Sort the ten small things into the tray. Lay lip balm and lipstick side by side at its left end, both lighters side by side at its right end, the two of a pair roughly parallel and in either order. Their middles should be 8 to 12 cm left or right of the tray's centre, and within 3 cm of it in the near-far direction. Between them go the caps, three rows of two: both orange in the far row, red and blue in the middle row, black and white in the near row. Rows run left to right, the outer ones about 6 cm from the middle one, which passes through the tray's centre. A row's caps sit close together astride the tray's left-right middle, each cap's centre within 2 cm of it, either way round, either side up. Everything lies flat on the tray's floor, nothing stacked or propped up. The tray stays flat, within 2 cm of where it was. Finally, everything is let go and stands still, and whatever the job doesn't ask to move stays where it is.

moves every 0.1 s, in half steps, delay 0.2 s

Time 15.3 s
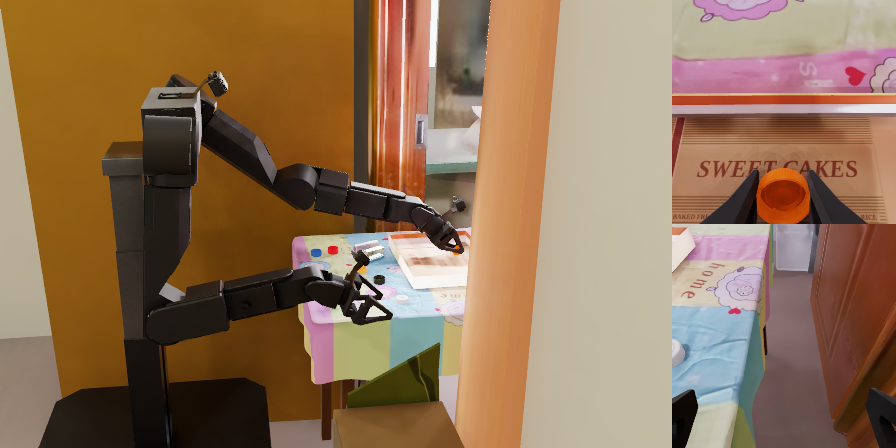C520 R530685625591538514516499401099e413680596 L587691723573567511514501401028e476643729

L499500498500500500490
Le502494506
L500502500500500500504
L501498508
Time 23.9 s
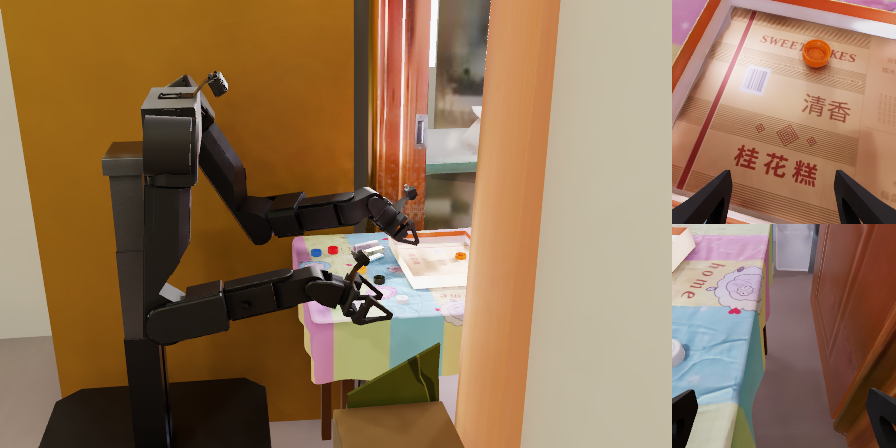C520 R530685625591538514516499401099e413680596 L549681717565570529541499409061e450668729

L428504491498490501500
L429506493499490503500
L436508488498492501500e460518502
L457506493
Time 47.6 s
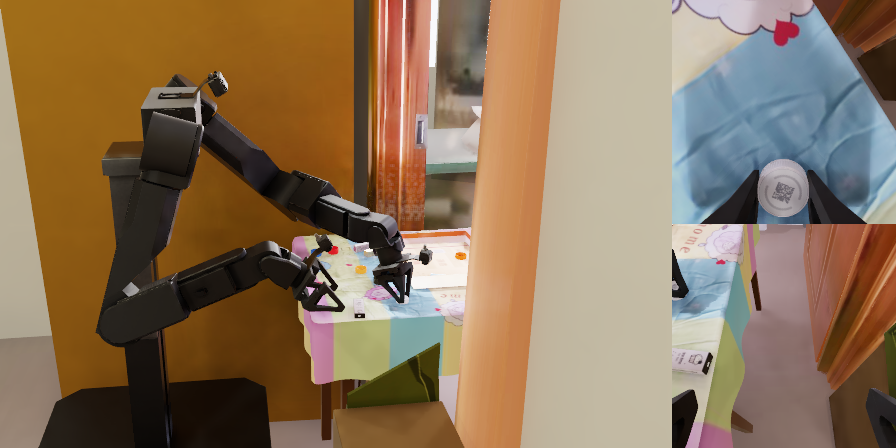C520 R504673610582556512514500401099e394673583 L542696655531594484455500411028e477644721

L494484502
L489470504
L497446531499496498490
L508430561500492496490
L522442586500488496490
L525458583499490496490e504472569
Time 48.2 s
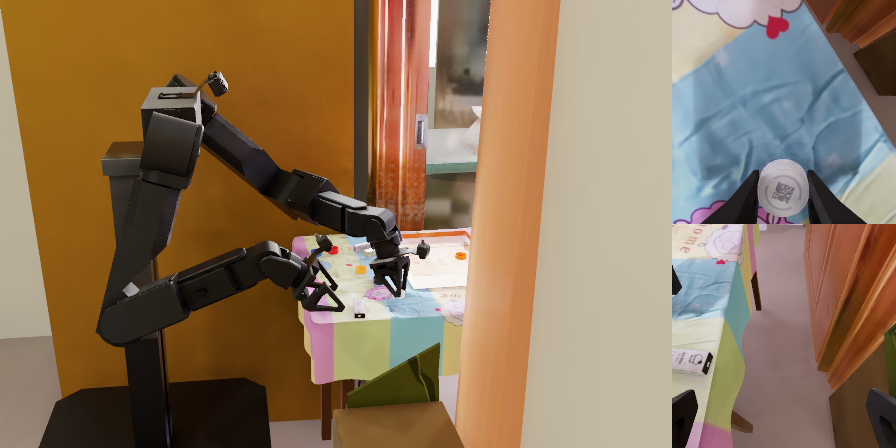C520 R504673610582556512514500401099e394673583 L540689658529594486458499409028e477642725

L517472568499492498490e502474557
L521476573504492494490
L519482574501492497490
L516488571499492498490
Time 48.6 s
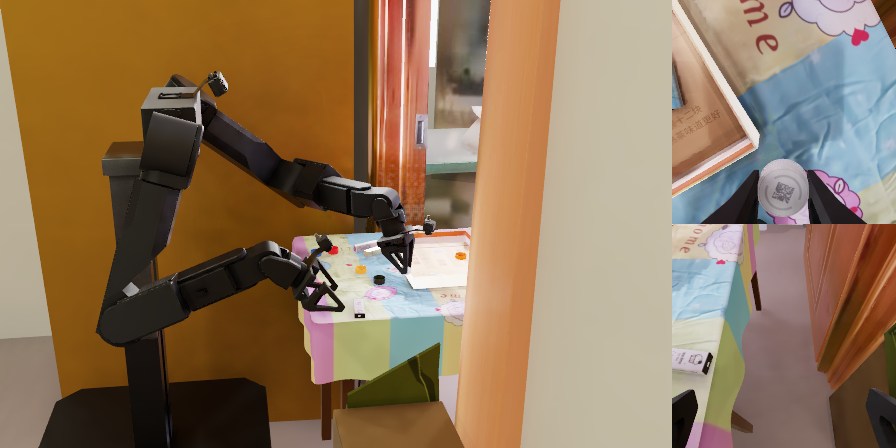C520 R504673610582556512514500401099e394673583 L545682672532594488464500407028e478638736

L523486579501490497490
L523490577499492498490e495476549
L523492573499492498490e497474544
L527502584506490498490
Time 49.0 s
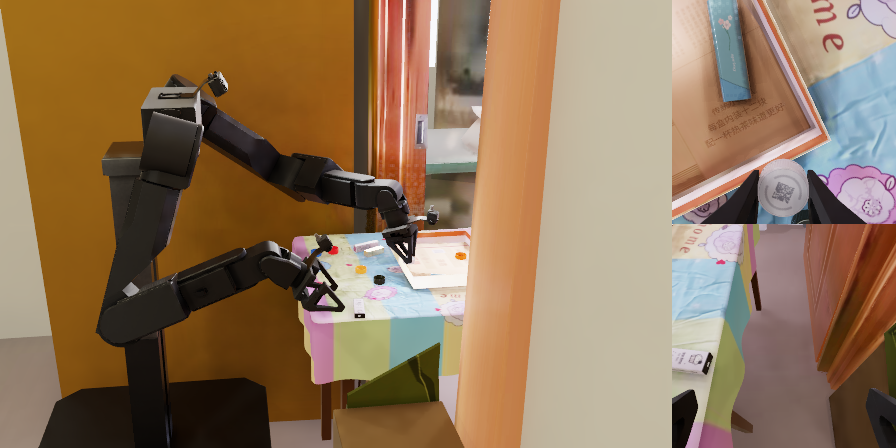C520 R504673610582556512514500401099e394673583 L549681683532594487469497405028e477636743

L525518583504488500490
L521524580503488503490
L520532570501488502490
L521536556503488501490
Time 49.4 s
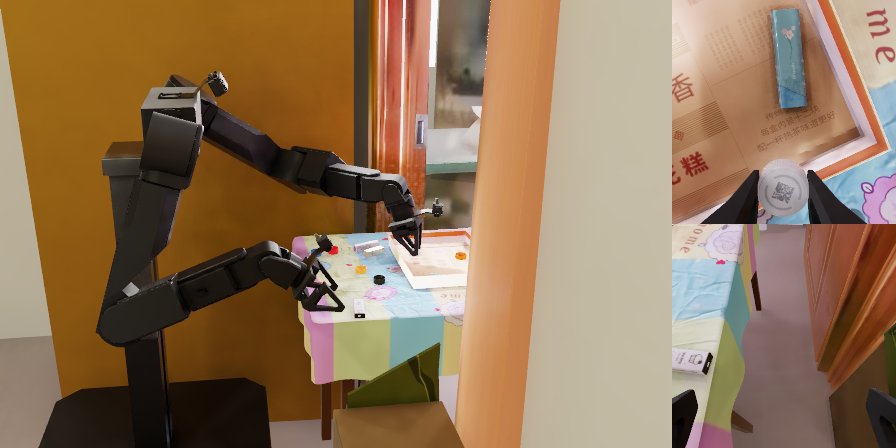C520 R504673610582556512514500401099e394673583 L553682695533594490473499404028e476633748

L514538542501490504490
L508536533501492502490
L505530524
L501522515
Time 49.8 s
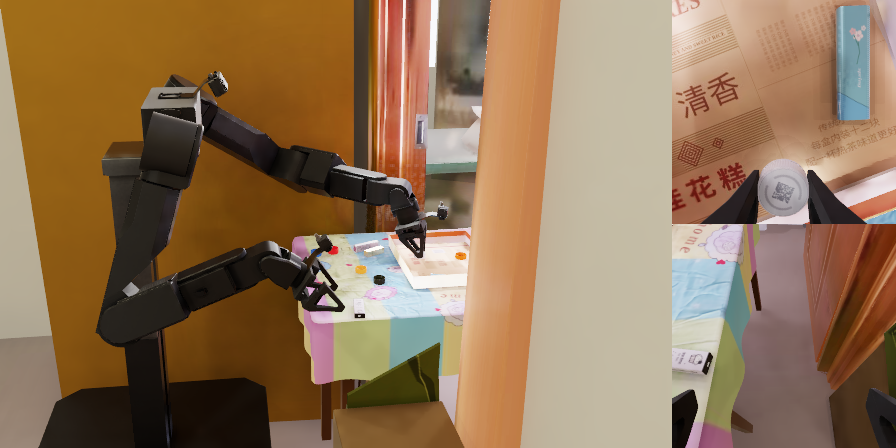C520 R504673610582556512514500401099e394673583 L558687704535593493479500402028e476633749

L498524507
L498524501
L499524496
L497526499
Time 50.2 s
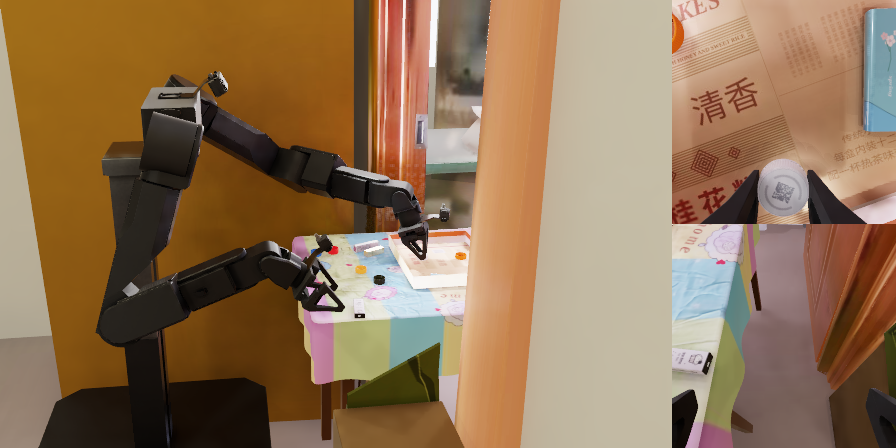C520 R504673610582556512514500401099e394673583 L559690705535593493479501402028e476633748

L497526499
L496526501
L494520500
L492516501
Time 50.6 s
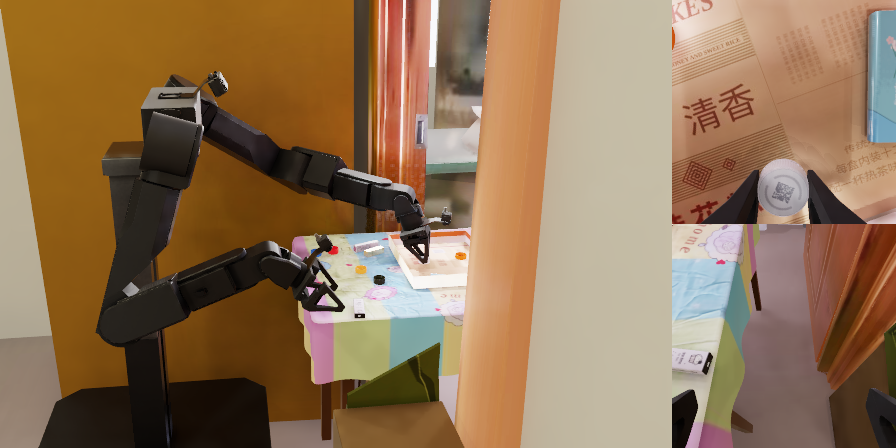C520 R504673610582556512514500401099e394673583 L560692705535593493479501402028e477633747

L491514499
L491514499
L491512499
L493510498
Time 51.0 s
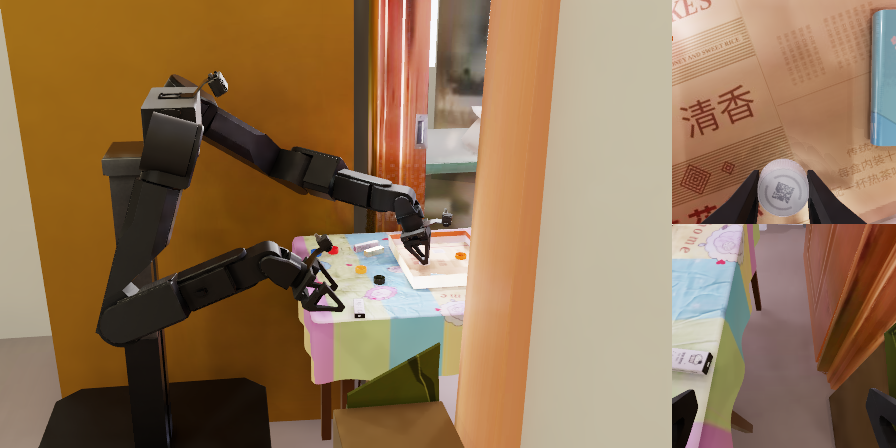C520 R504673610582556512514500401099e394673583 L560693705535593493480501402028e477633746

L496504500
L500502500
hold
L500500500501498502514
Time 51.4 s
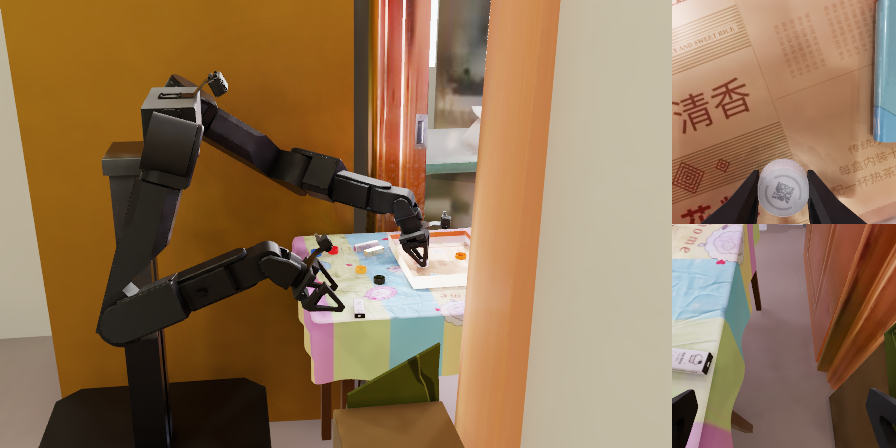C520 R504673610582556512514500401099e394673583 L559694705534594493480500402028e477634746

L500500500500498500513
L501498497500500500510
hold
hold
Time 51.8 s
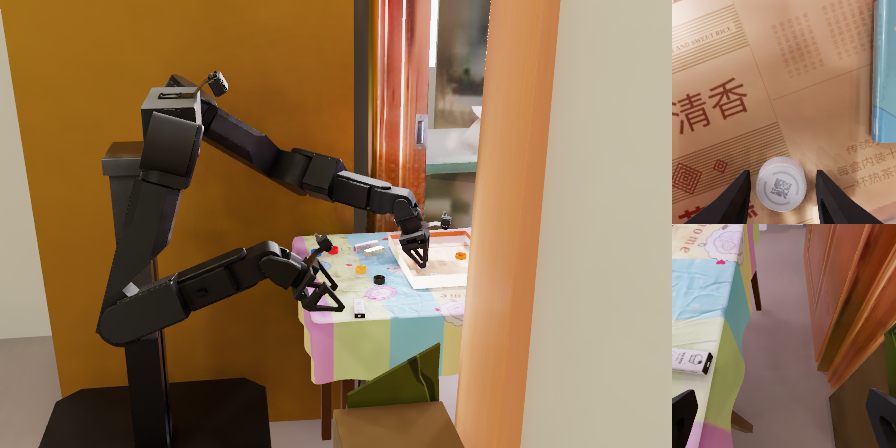C520 R504673610582556512514500401099e394673583 L559694705534594493480500402039e477634746

hold
L524488495496500484500
L546478491492500469500
L518458497497500480500
L482444504
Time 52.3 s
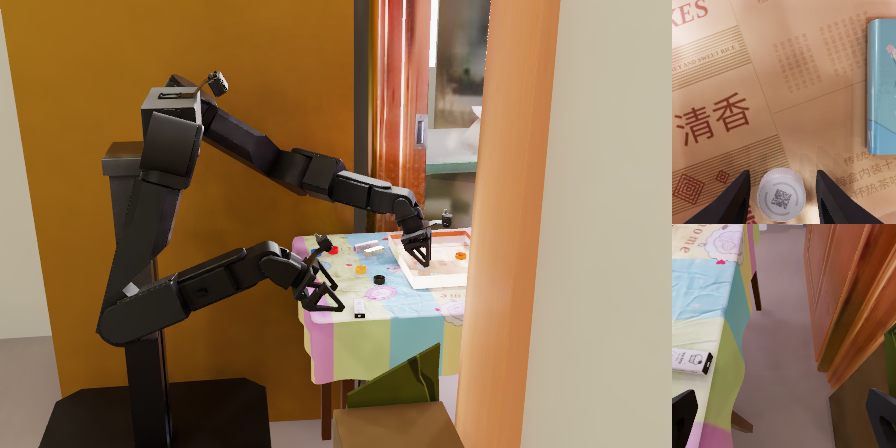C520 R504673610582556512514500401099e394673583 L565691704545589490480499402039e476634747

L470420500500504496500
L473410512500504494500
L486438509500504494500
L500466504502502493500
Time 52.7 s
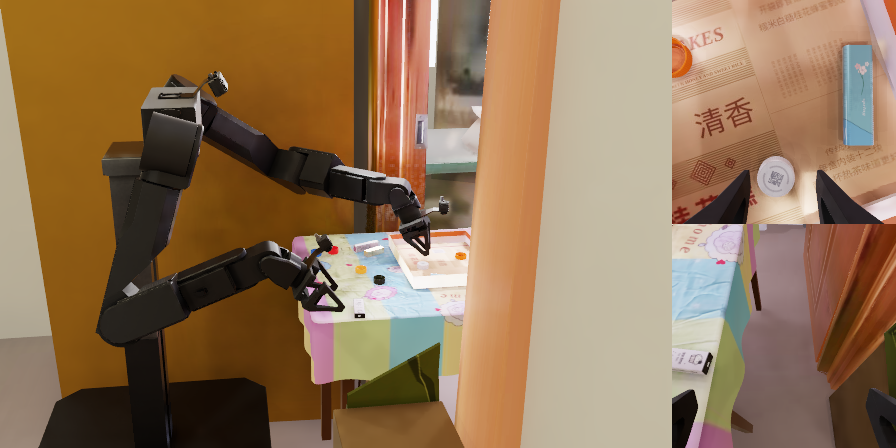C520 R504673610582556512514500401099e394673583 L559681704544589490481499402039e475634750

L503484503
L503488503
L503488501
L503488503
